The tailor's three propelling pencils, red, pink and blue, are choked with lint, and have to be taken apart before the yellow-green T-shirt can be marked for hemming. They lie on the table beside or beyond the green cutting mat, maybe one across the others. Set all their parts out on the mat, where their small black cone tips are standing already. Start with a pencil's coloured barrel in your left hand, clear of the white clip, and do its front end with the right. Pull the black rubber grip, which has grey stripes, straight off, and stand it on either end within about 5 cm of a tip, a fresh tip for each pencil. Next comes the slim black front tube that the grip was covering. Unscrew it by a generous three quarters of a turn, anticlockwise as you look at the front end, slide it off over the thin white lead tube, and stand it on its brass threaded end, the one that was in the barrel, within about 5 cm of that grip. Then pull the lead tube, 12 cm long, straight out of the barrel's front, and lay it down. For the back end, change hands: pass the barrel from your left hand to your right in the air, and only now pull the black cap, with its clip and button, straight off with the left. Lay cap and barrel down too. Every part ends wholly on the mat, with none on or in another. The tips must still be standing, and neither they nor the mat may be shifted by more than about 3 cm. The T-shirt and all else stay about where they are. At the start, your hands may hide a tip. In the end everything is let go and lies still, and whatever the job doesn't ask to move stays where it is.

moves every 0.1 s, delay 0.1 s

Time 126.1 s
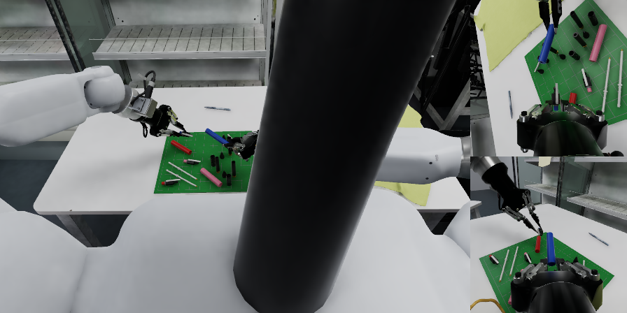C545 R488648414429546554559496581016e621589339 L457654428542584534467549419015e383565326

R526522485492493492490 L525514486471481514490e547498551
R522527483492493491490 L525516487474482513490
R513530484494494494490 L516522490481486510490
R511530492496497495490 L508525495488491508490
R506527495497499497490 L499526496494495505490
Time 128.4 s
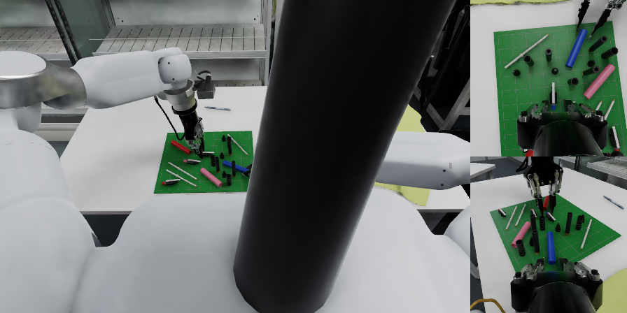C545 R501666405431562537548500588027e627588332 L468666420515599497493498400026e408564351

R529458485 L488450498
R537453483501500501516 L479443496501500500516
R540454479501499501516 L474443492501500500516
R539460481500500500528 L472450491501500500529
R535466484501500500520 L473459492501500500520e486470478
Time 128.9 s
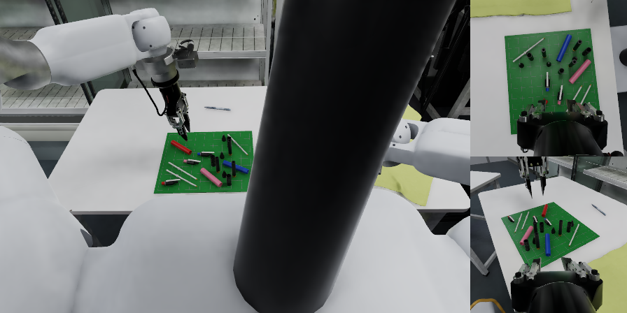C545 R519647397431562537548501588043e639577314 L459642417515599497494498400043e401552344

R518479491501500500513 L484478495501500500513e494478487
R506492499 L493492499
R498497500 L500501497
R499498501
R499498501
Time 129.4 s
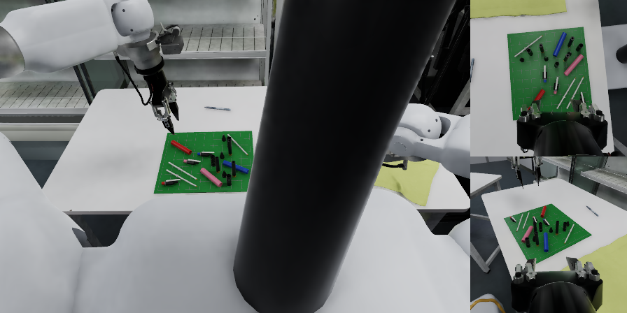C545 R527641394431562537548500588060e642574304 L453634415515599498494499400059e398545339

R499498500
R499498500
hold
hold
hold
hold
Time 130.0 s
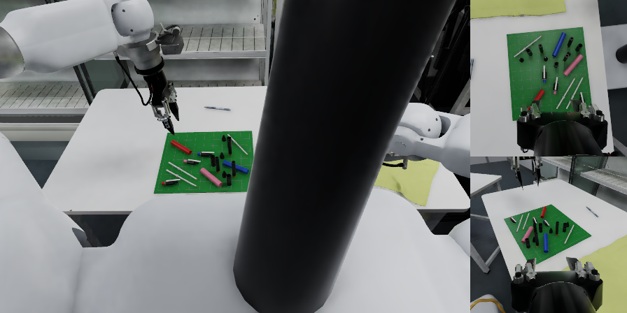C545 R526640394431562537548500588060e642574304 L453634415515599498493499400059e398545339

hold
hold
hold
hold
hold
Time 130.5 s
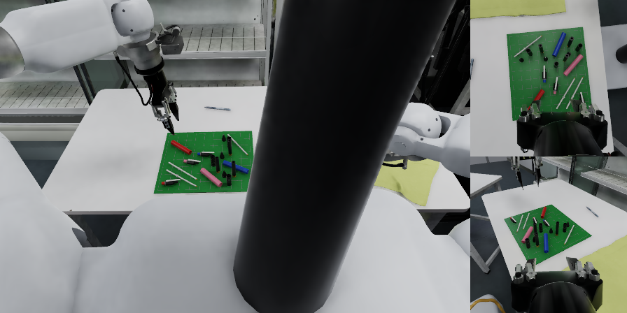C545 R526640394431562537548500588060e642574304 L453634415515599498493499400059e398545339

hold
hold
hold
hold
hold
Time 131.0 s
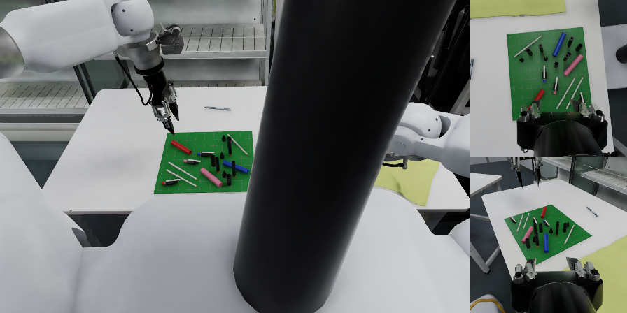C545 R526640394431562537548500588060e642574304 L453634415515599498493499400059e398545339

done
